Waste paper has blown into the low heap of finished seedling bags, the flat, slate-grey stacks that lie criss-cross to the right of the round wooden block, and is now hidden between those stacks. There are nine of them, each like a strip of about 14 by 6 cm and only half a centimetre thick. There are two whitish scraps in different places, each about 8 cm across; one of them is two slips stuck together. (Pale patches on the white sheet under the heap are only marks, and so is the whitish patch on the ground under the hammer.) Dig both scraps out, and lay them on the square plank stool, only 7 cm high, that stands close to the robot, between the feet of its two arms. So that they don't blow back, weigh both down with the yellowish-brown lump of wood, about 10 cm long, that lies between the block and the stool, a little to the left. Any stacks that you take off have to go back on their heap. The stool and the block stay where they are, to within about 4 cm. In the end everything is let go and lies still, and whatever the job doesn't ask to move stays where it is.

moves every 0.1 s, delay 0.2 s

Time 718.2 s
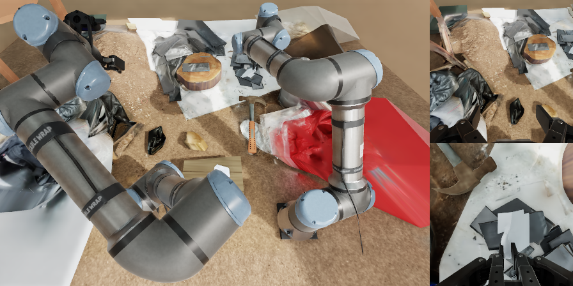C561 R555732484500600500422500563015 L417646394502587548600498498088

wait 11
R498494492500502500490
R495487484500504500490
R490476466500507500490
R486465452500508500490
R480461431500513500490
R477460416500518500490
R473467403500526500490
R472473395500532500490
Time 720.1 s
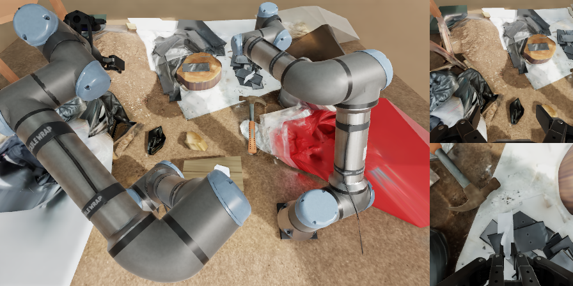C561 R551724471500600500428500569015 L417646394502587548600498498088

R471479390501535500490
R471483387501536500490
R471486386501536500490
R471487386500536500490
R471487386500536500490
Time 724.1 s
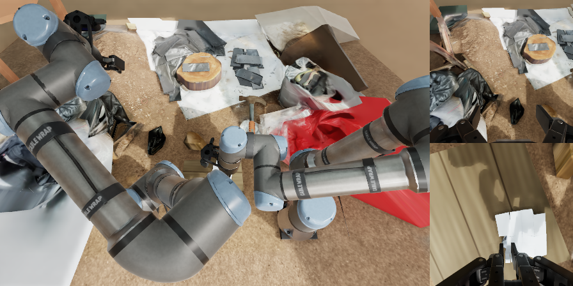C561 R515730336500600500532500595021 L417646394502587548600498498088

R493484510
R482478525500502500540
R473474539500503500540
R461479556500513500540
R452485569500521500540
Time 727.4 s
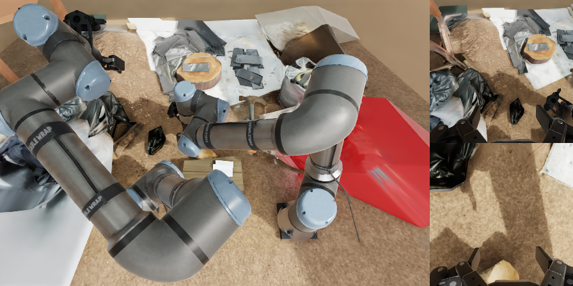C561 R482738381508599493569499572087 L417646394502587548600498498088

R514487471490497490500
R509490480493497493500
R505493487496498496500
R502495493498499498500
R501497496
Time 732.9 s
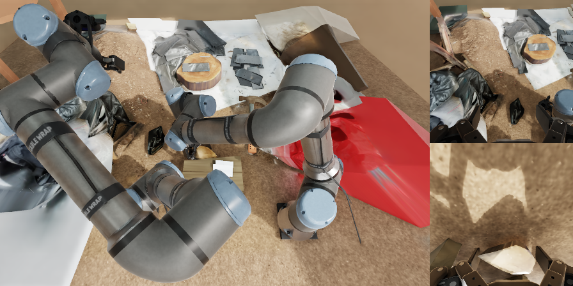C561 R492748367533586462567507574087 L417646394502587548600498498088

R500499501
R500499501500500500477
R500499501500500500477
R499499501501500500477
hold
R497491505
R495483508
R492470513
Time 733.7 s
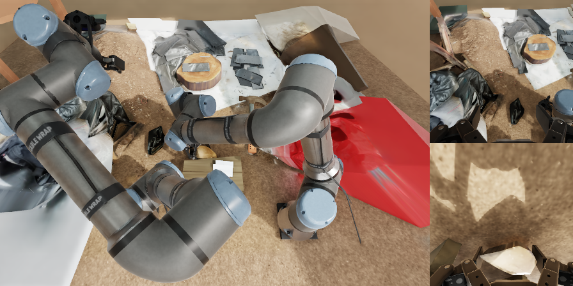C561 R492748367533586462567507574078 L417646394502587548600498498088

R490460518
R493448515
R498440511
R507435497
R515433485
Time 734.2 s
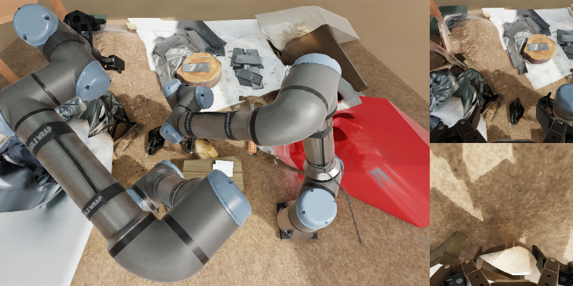C561 R490739371533586462567506574078 L417646394502587548600498498088

R524447467
R531461451
R536477439
R539488432
R536502437
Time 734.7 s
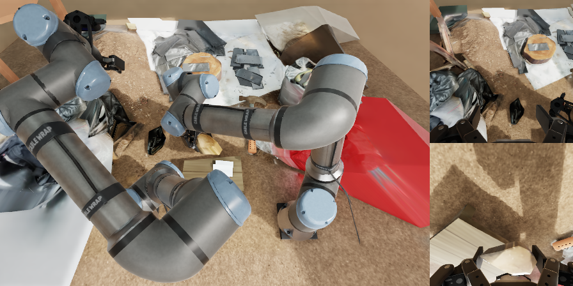C561 R495722365533587462567506574078 L417646394502587548600498498088

R532513444
R524520458
R517523471
R511518482
R506512489
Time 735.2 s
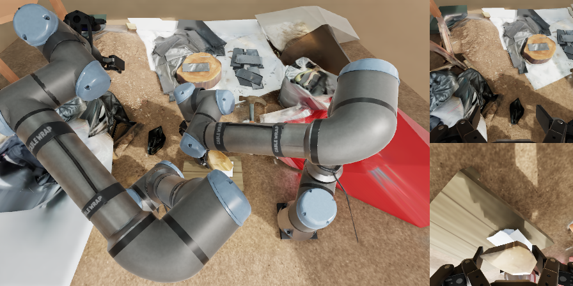C561 R505723347533587462567506574078 L417646394502587548600498498088

R503507494
R501504496
R501502498
R501501498
hold
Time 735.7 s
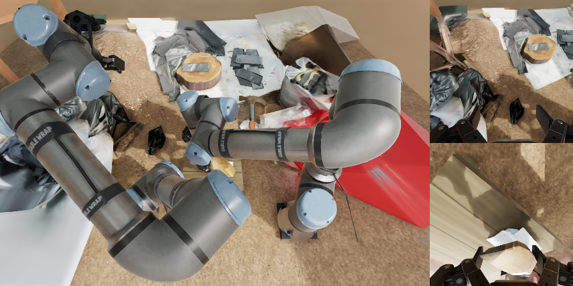C561 R507726345533587462567506574078 L417646394502587548600498498088

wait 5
R499501501
R499502501
R499503501
R499503501
R500504501
R500504500
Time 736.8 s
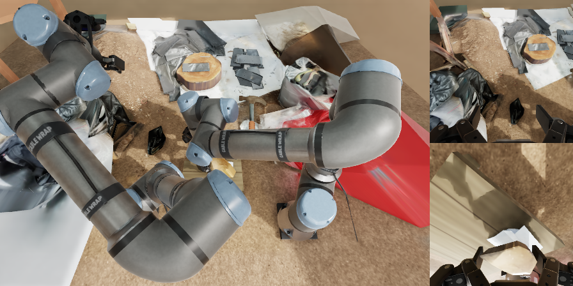C561 R507726344533587462567507574078 L417646394502587548600498498088

R501505500
R501505500
R501505500
R500505500
R500505500
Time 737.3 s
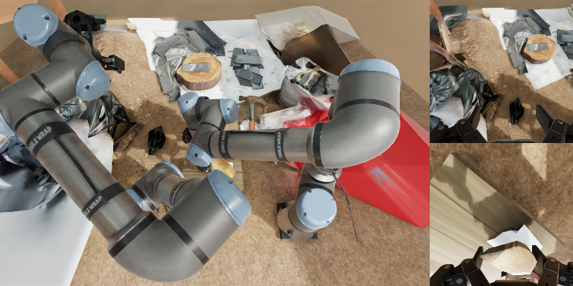C561 R507727344533587462567507574078 L417646394502587548600498498088

R500505500
R500505500
R500505500
R500505500
R500505500
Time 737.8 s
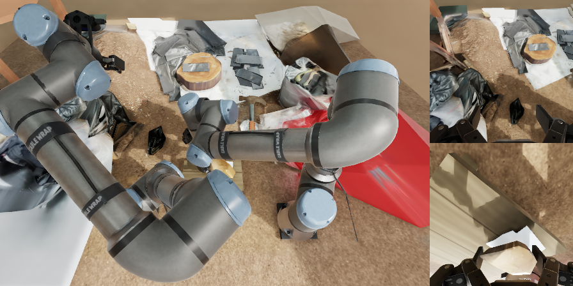C561 R507728345533587462567507574078 L417646394502587548600498498088

R500505500
R500505500
R500500500
hold
hold
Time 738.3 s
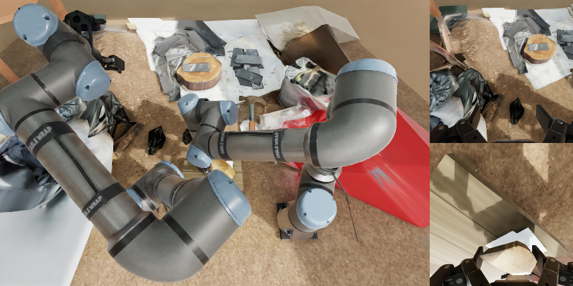C561 R507729345533587462567507574078 L417646394502587548600498498088

R500498501
R500497501
R500497502
R499497502
R499497502500500500514
R499498501500500500510
R500498501500500500510
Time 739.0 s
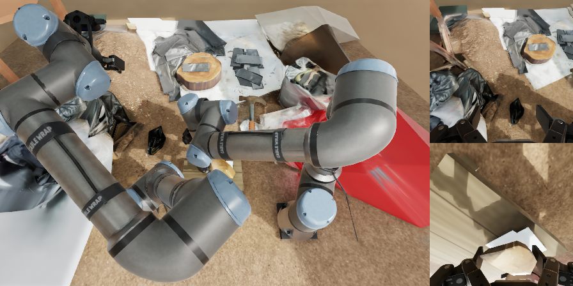C561 R507729345533586462567507574078 L417646394502587548600498498088

R500499501500500500510
R499491502500500500508
R499483502
R497467504
R496453505
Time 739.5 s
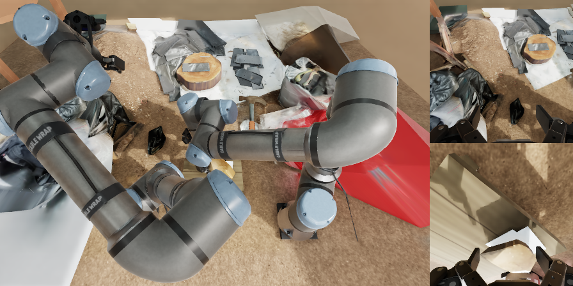C561 R506727345533586462567507574088 L417646394502587548600498498088

R492443509507500505500
R490436513513501510500
R488439514518501513500
R487444515521501515500
R489455513520501514500
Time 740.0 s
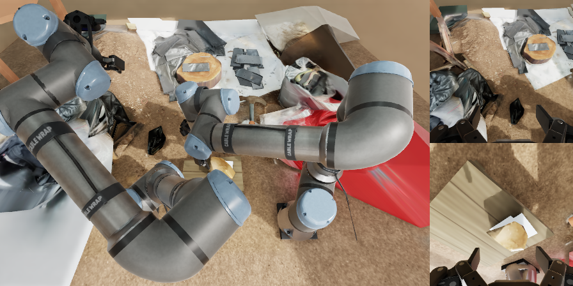C561 R504712347529590468567505574087 L417646394502587548600498498088

R490465511518501513500
R494477507513501509500
R496487504508500506500
R498493502504500503500
R499497501
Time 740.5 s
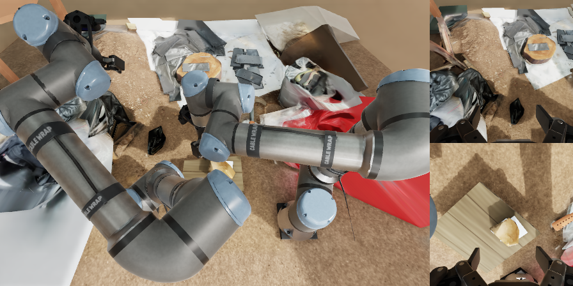C561 R501700351516597484568501574087 L417646394502587548600498498088

hold
hold
hold
hold
hold
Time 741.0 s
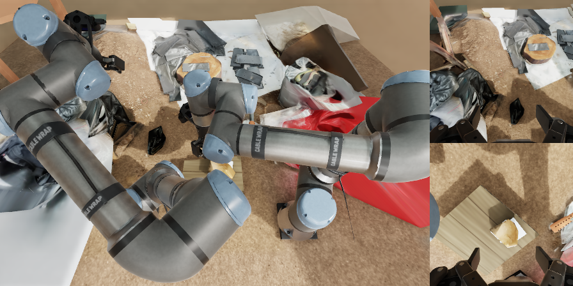C561 R501700351515598486567500574087 L417646394502587548600498498088

hold
hold
hold
hold
hold
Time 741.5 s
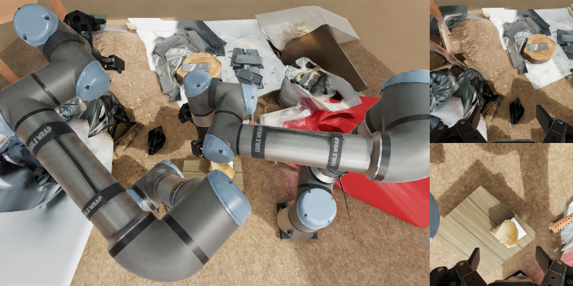C561 R501700351515598486567500574087 L417646394502587548600498498088

hold
hold
hold
hold
hold
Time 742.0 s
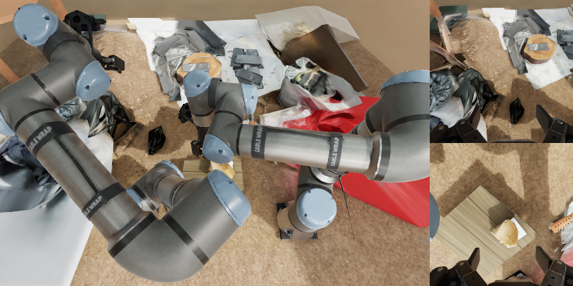C561 R501700351515598486567500574087 L417646394502587548600498498088

done
